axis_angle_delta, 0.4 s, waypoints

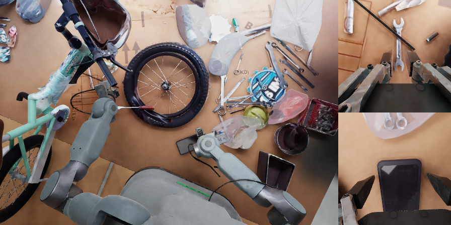R 249 20 10, 3 -3 -100, -73 -68 0, 94. L 309 554 30, 31 27 -91, 65 -76 0, 21. Camera 265 207 1304, 4 2 -100, 38 -92 0

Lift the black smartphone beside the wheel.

right position: -0.3 0.2 -0.1; rotation: 0.37 0.80 -0.47 0.6; gripper: 3.5
left position: 0.1 0.0 -0.3; rotation: -0.17 0.26 -0.95 0.1; gripper: 2.0
